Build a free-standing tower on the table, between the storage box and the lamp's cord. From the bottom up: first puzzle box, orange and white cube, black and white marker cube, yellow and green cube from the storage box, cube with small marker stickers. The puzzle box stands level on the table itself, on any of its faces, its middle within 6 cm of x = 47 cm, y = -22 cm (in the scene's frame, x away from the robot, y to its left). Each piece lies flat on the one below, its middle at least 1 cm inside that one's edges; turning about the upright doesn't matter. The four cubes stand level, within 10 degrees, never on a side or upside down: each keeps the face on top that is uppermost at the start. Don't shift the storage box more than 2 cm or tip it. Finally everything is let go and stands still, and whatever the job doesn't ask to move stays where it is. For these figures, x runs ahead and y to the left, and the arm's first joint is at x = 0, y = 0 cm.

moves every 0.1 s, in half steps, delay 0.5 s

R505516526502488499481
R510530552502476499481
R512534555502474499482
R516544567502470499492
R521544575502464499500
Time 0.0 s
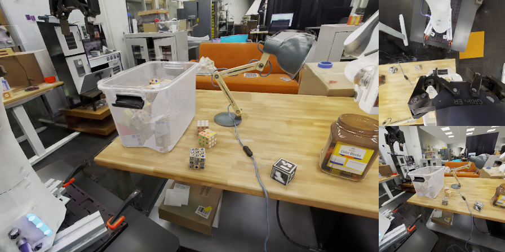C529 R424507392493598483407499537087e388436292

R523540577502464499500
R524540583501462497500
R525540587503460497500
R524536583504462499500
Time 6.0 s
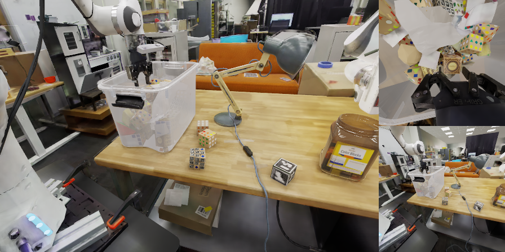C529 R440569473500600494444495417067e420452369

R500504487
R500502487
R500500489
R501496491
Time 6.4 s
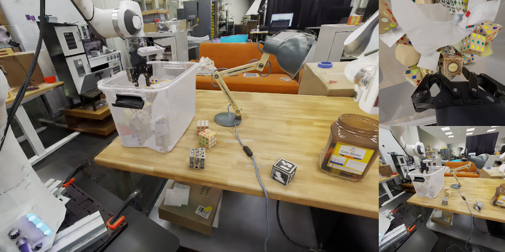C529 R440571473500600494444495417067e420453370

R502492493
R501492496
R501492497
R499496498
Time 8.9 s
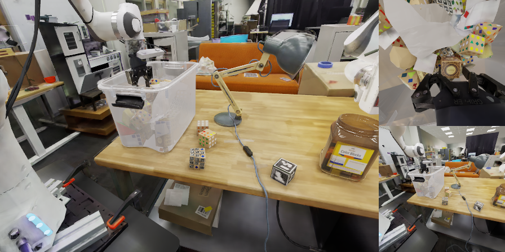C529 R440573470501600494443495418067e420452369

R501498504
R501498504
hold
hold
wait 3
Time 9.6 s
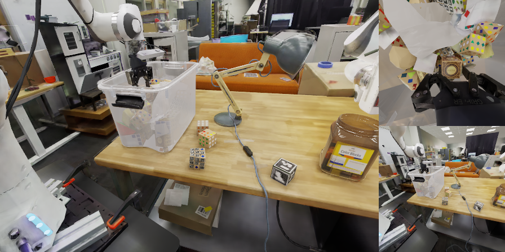C529 R440573471501600494443496418067e420453369

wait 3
R499498498501498502460
R499498498501498502460
R499498498501498502460
R499500496501498502460
R499500496501498502460
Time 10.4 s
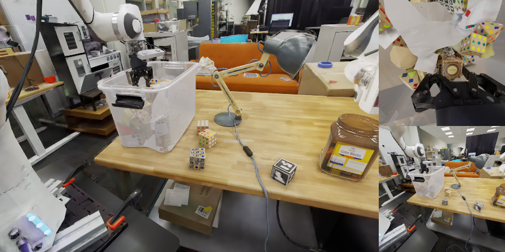C529 R440573471501600495443496418067e420453369

R499500496501498502460
hold
hold
hold
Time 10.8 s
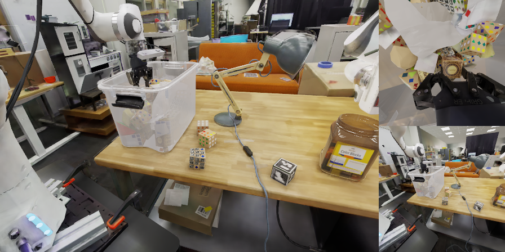C529 R440573471501600495443496418058e420453369

hold
hold
R497500497
R497500497
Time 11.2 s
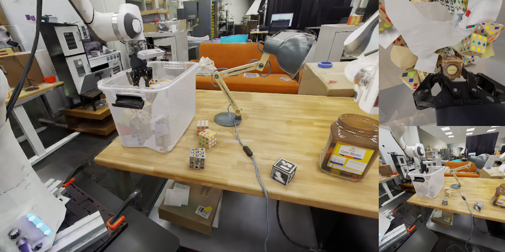C529 R440573471501600495444496417058e420453369

R497500497
R496460499
R496420499
R502374495
R509338490
R529330475500498500490
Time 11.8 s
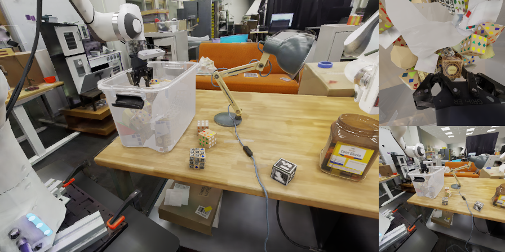C529 R440573471500600495444496417058e420452369

R546336458500496500490
R568362435500494500490
R583384419500494500490
R580418416
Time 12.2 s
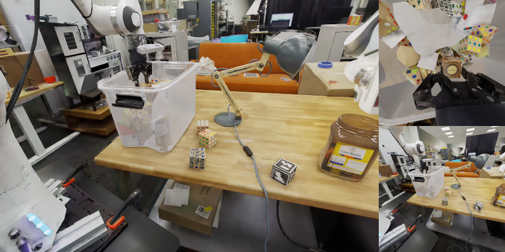C529 R441562471500600495444496417058e419449365

R574442416498496501490
R563458420498496501490
R541470438
R540474441500496500490
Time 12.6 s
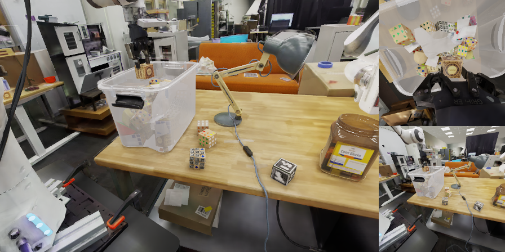C529 R452538462500600496447497415058e418442354

R545474437
R553472430500496500490
R545474441
R548476438
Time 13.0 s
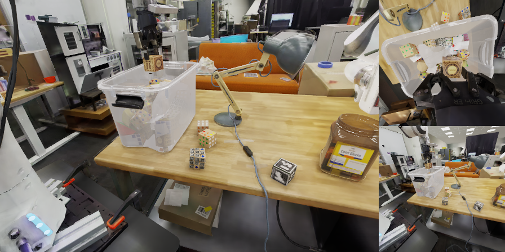C529 R462533452500600496449496414058e417438347

R550478437503498501490
R556480431503496501490
R545482443
R547484443
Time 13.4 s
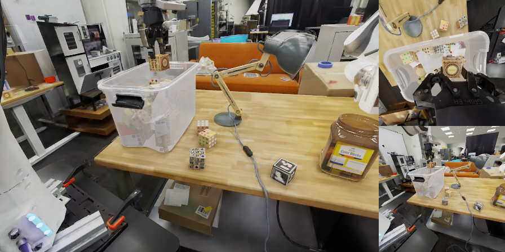C529 R469531445501600495450496413058e417437343

R549486442502498499490
R558488437502496499490
R547488449
R551492447
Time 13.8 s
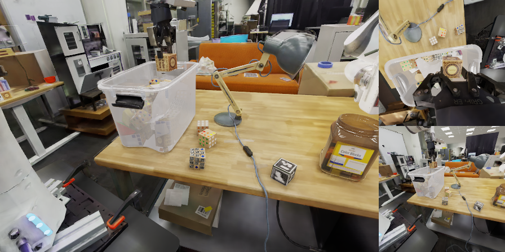C529 R479530434500600495452496412058e417435338

R552496445504498499490
R559500440506496498490
R551498452506496498490
R553504451506498498490
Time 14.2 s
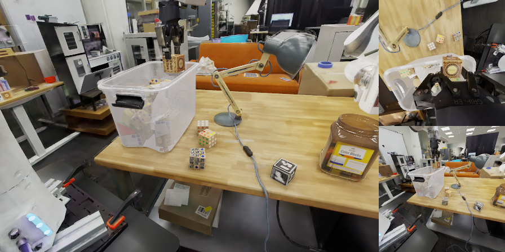C529 R486530426500600495453495412058e417434335

R553510451506498498490
R559516445506496498490
R548512457506498498490
R548520457506498498490
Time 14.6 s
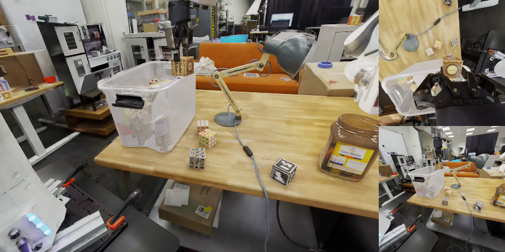C529 R494531417499600495455495411058e417434333

R549528459505496496490
R554536455505496496490
R547530464
R547540466
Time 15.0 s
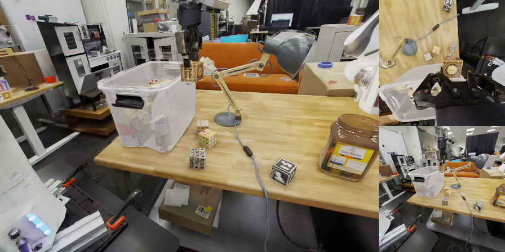C529 R501535408499600495456495410058e418434332

R550550469504496499490
R554560466
R546552475
R544558475
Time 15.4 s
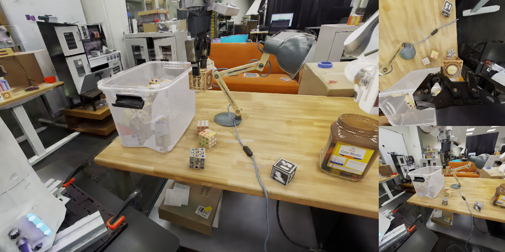C529 R508540400499600496458497409058e420434331

R543562478503496497490
R545570477
R540558481
R538564482501496497490
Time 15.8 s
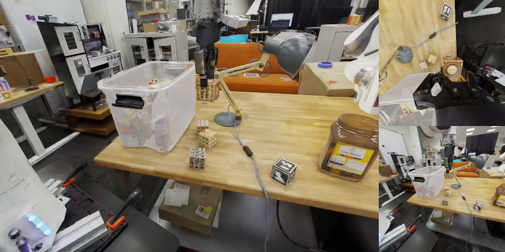C529 R513548394499600497459497409058e423435332

R537570485
R537578485503496497490
R534566488
R532570488502496499490
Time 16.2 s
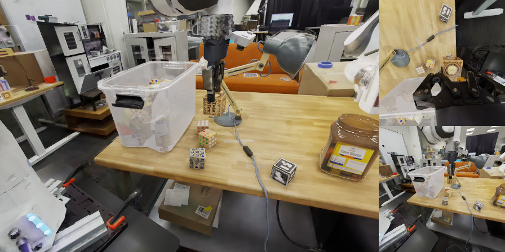C529 R517558389499600497461497408058e427437334

R533574490
R533582490
R530570494501496497490
R526574495
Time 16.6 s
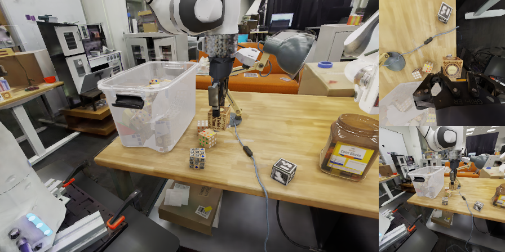C529 R520570384499600498463498407058e433440337

R525578497503496497490
R523586498503496497490
R522572501
R520572503
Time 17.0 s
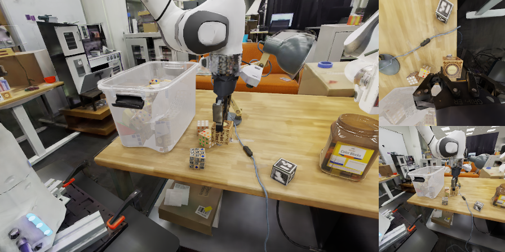C529 R522581381499600498464498407058e439443341

R520564508501496497490
R519560512
R522552513
R523546515
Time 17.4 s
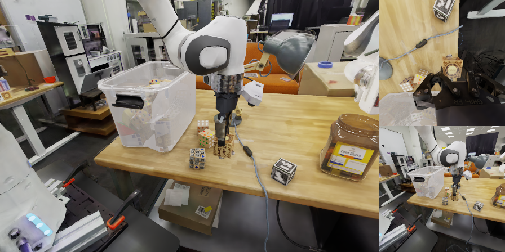C529 R523591379499600498465498406058e444447343

R525536516
R527530516
R525520516
R525518516
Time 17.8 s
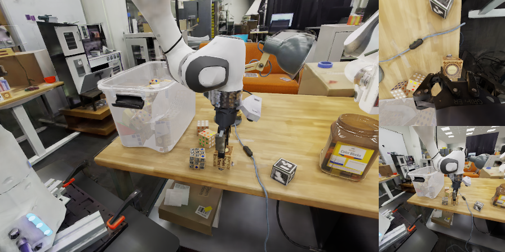C529 R523601378499600498466498406058e449451346

R524518519
R524516519
R523518517
R523520517
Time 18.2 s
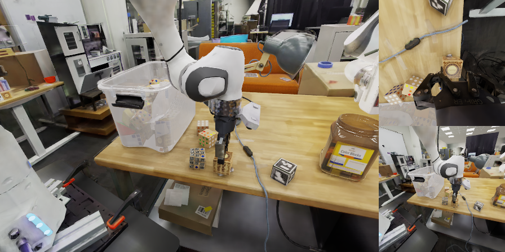C529 R523606377499600498466498406058e452454347

R523516517
R523512517
R521508518
R521508518
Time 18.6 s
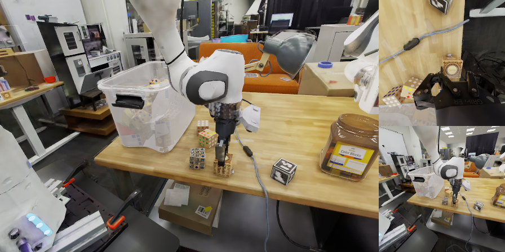C529 R523608378499600498466498406058e453456348

R518508515
R512508510
R506508506
R503506503
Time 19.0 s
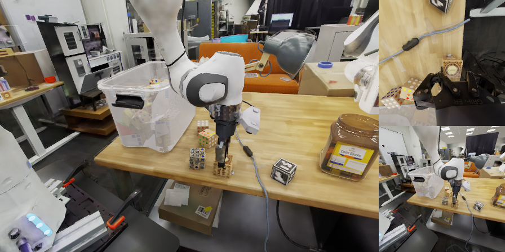C529 R523608378499600498466498406058e453456348

R501506502
R501506502
R501506502
R501506502
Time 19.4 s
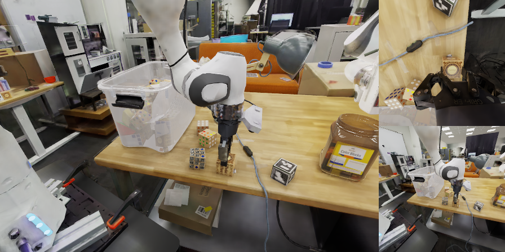C529 R526608379500600499467499406058e454457349

R501506502
R501506502
R501506502
R501506502
R501506502
R501506502500498500521
R501506502500498500521
R501506502500498500521
R500504500500500500516
R497462499501500502507
R497420497
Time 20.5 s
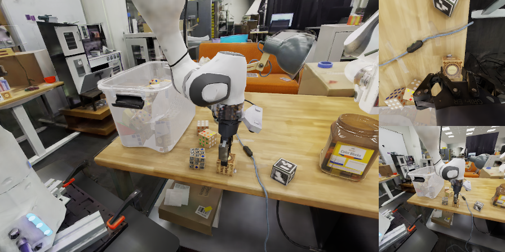C529 R526608380500600499467499406058e454458349

R492406524503498508500
R478404546503494514500
R471412566504492518500
R467434578505492519500
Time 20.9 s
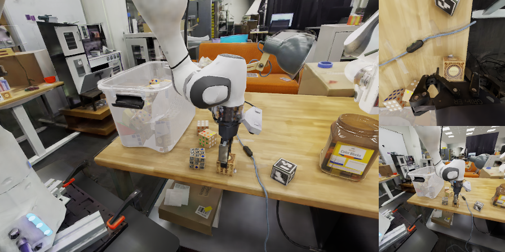C529 R526610380500600499467499405079e455458349

R468452582503492520500
R470466583503492520500
R478478557500494517500
R483488559500494517500
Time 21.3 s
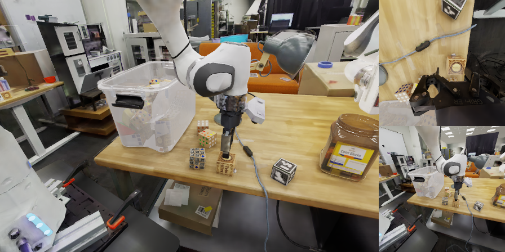C529 R527600387497600501469500405079e452455348

R483494564500494517500
R482496579500492519500
R486496560499494515500
R487496564500494517500
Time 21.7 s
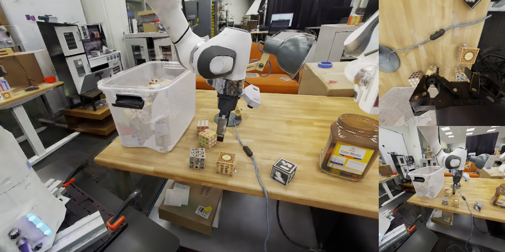C529 R523594402488599505474501404079e452456349

R485498569498494518500
R482496581499492520500
R486496562497494516500
R486500567497494516500
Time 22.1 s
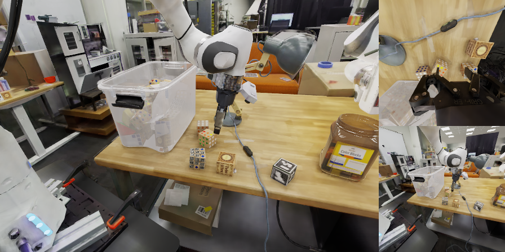C529 R521594412482598506477502403079e454459352

R483504570497494516500
R481506577497494516500
R483504564497494514500
R483512553494496513500
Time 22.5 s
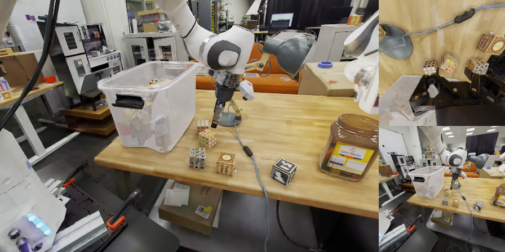C529 R519594424474596507481502402079e458466355

R483514540493496511500
R484516533493498511500
R485514529493498509500
R485510523492500507500
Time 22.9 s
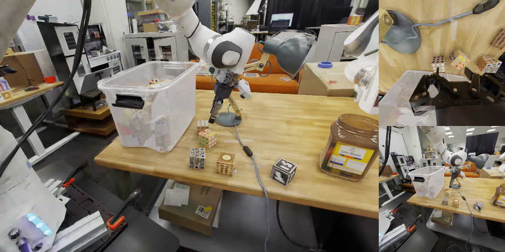C529 R517595433467594508484503401079e460472359

R487506517492500507500
R486502514491500505500
R486502514491500505500
R485500512491500505500
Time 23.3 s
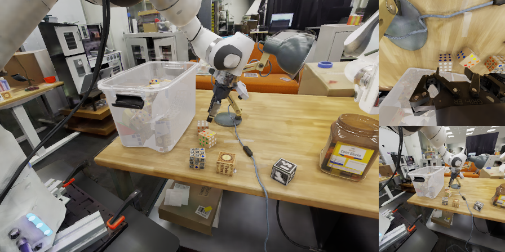C529 R515598440462592508487503401079e462480362

R485500512491500505500
R487498505491502503500
R489496500491502503500
R488494496490502502500
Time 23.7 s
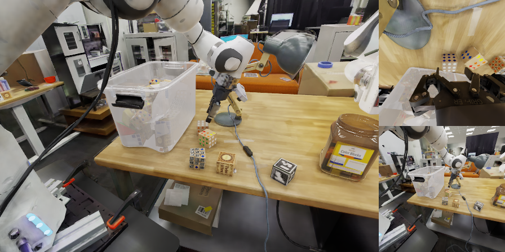C529 R514600443460591508488504401079e463483363

R490492495490502502500
R489492493490502502500
R489492493490502502500
R492494495490502502500
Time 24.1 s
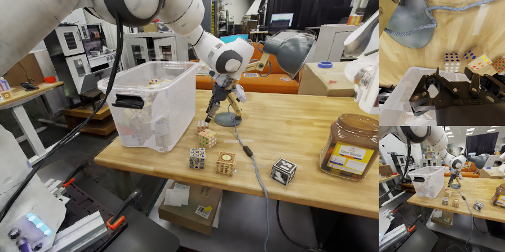C529 R514601445459591508489504401079e464486364

R495496493493500498500
R502500493495500498500
R504502492
R504500492
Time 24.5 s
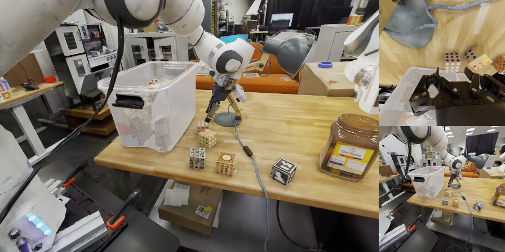C529 R513601445458590507488503401079e464486365

R502498493
R501498496
hold
hold
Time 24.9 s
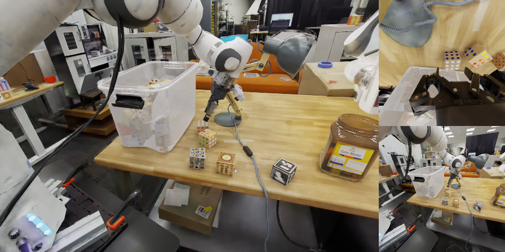C529 R512600445458591505487500401079e463486366

hold
hold
hold
hold
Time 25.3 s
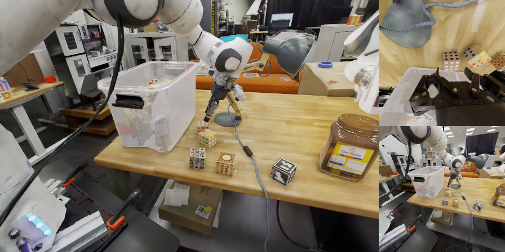C529 R513601445458591505487499401079e463486366

hold
hold
hold
hold
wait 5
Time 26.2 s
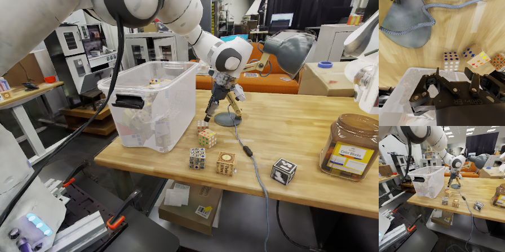C529 R513600444459591505488499401079e463486366

hold
hold
hold
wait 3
R494520500
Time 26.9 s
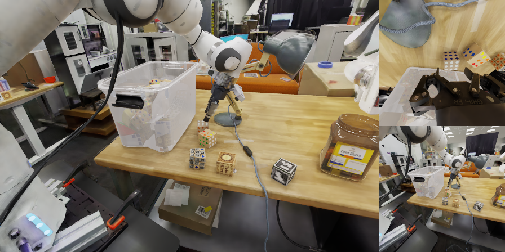C529 R512600444458591504488499401079e463486366

R486536503
R482548504500498500500
R486546507
R491546510
R496544512
R498542513
R499540515
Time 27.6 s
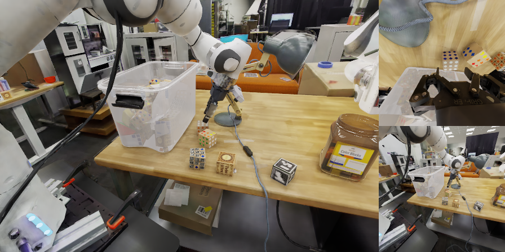C529 R510602443458590504488498401079e463486366

R499538515
R499538515
R499538515
R501532515
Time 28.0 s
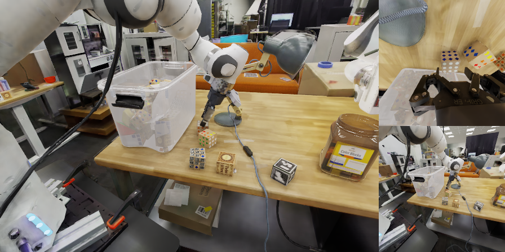C529 R508606443457590503488498401079e463487366

R505528513
R507522512
R507520514
R507520514
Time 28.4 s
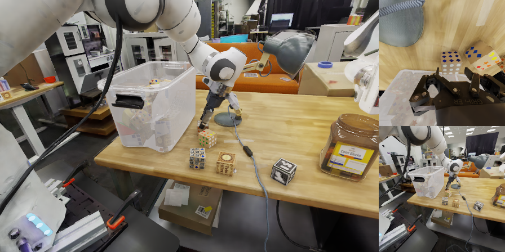C529 R506609443457590503488498401079e463488366

R509520512
R507518512
R508514510
R507506508
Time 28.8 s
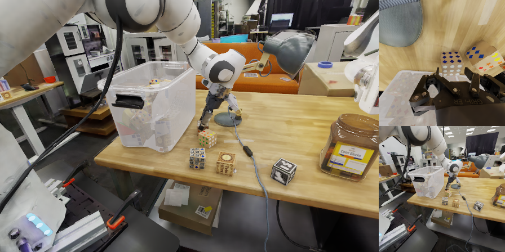C529 R506610443457590503488498401079e463488367

R508502505
R507498502
R504498501
hold
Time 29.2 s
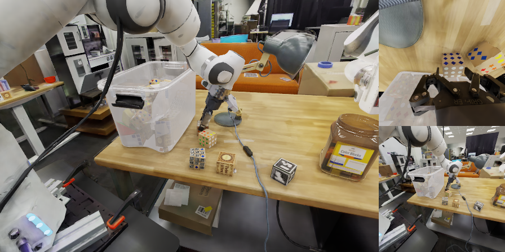C529 R506612444458591504488498401079e463489367

R501500496
R498500494
R498500494
R497498497
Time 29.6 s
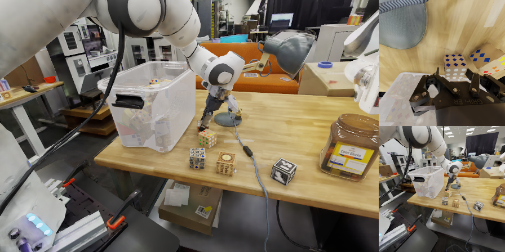C529 R507613445458591504488499401079e463490367

R497498497
R495498498
R497498499
R497496499
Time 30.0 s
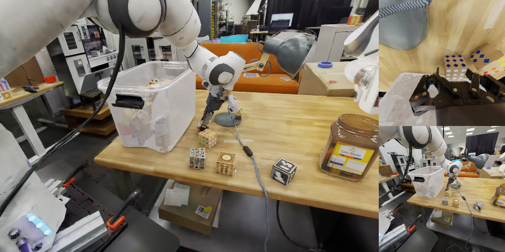C529 R507613445459591504488499401079e463491367

hold
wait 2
R500498500500500500460
R500498500500500500460
R500498500500500500460
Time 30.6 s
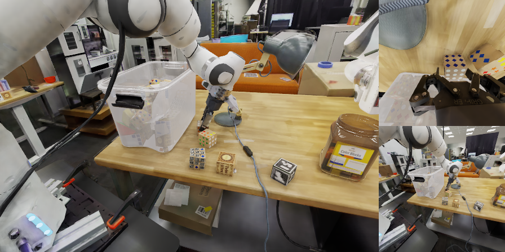C529 R507613445458591504489499401079e463491368

R500498500500500500460
R500498500500500500460
R500498500500500500460
R508462497500500500460
R517424494500500500460
